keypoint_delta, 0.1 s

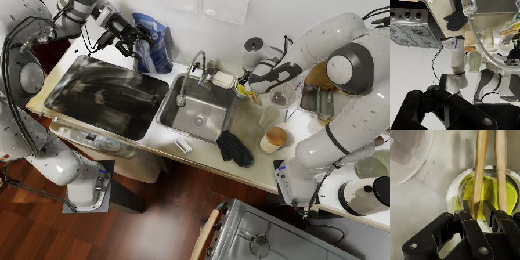R 295 990 704, 20 97 15, -95 23 -21, 27. L -183 704 648, 74 49 -46, 49 9 87, 89. Camera 1070, 0 91 41, 100 0 0

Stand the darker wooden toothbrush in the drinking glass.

R502511501497500500505498502 L500500500
